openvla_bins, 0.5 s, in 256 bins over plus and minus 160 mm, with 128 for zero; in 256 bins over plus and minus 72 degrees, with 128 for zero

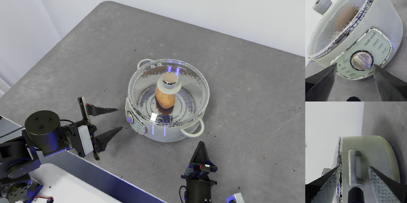R 121 123 499, 18 -80 58, -1 58 81, 40. L -104 51 541, 80 -27 54, 18 96 21, 54. Camera 606, 0 -52 -85

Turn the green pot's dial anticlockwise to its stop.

128 128 128 128 128 128 115 137 130 140 129 130 127 154
